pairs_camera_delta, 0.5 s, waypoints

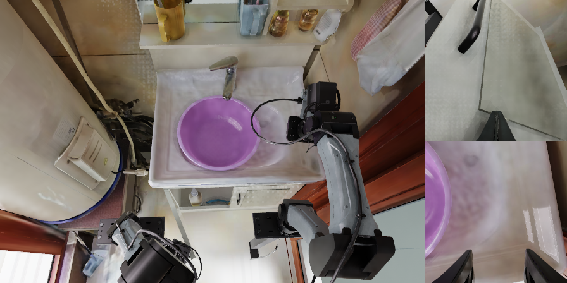R 258 -30 752, 7 1 100, 99 11 -7, 40. L -115 386 930, 18 12 98, -92 -34 21, 0. Camera 847, -1 -46 -89

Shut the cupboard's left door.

R: position x=+0 y=+0 z=+0 rotation rx=+0.1 ry=+0.0 rz=+0.0 grip=+1 | L: position x=+56 y=-37 z=+22 rotation rx=+5.9 ry=-3.0 rz=-5.0
